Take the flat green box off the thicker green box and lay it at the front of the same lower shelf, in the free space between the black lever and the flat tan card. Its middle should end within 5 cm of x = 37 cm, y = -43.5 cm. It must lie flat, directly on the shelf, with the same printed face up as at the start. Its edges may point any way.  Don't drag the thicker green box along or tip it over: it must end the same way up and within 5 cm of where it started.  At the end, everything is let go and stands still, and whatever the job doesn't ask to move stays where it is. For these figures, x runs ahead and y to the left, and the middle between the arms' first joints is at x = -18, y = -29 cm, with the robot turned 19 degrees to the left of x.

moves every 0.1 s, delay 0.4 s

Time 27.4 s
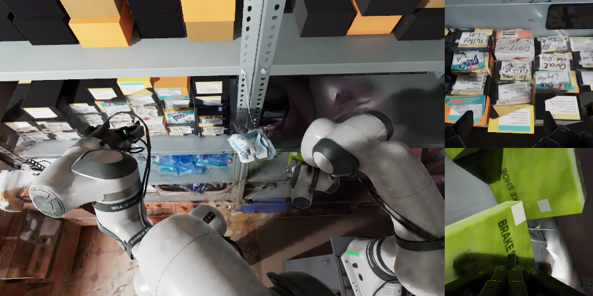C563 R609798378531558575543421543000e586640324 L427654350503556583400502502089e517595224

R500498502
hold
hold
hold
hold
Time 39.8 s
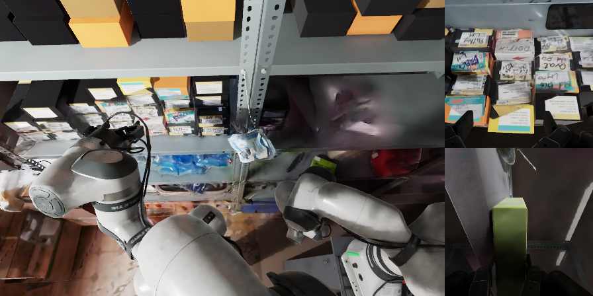C563 R634808356554500584500400500037e570690300 L427654350503556583400502502089e517595224

hold
R500501500500500500529
R499501500500500500529
R499501499500500500533
R499502498500500500524
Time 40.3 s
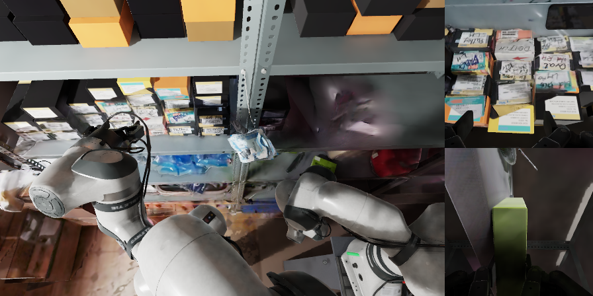C563 R634808357554500584500400500037e571690301 L427654350503556583400502502089e517595224

R494502490500500500525
R489501482500500500515e499500499
R480498475500500500516e495496496
R480495477500500500509
R482494482499501500507
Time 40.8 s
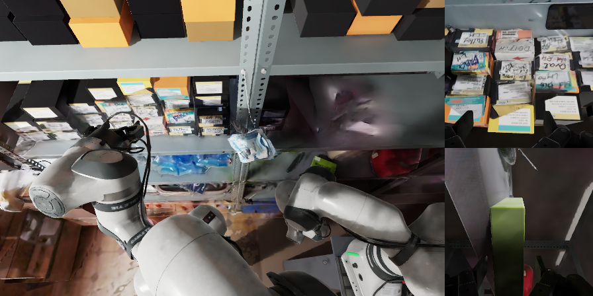C563 R634808356554500584500400500069e570690301 L427654350503556583400502502089e517595224

R490496491
R488485491
R482472489
R484477490
R493491496
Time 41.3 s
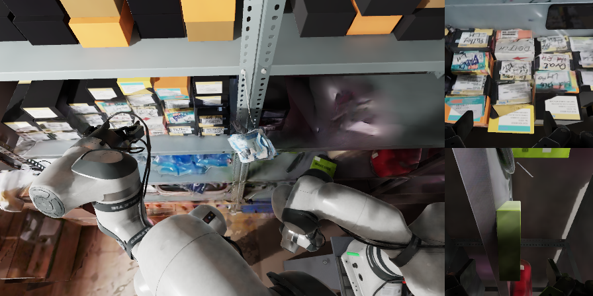C563 R625807346554500584499400500089e568688298 L427654350503556583400502502089e517595224

R505504502
R503504502
R498501501
hold
hold
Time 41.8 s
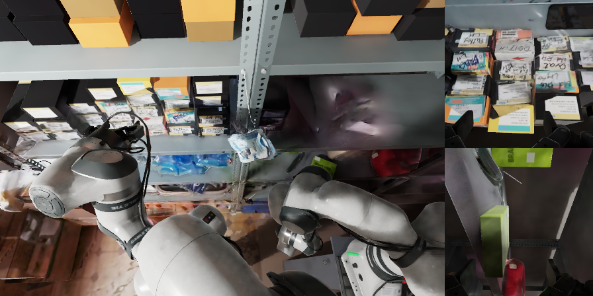C563 R619799342554500584499400500089e564681297 L427654350503556583400502502089e517595224

hold
hold
hold
hold
hold
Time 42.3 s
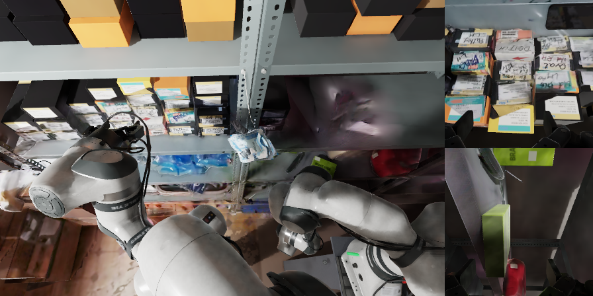C563 R620800343554500584499400500089e564681298 L427654350503556583400502502089e517595224

hold
hold
hold
hold
hold
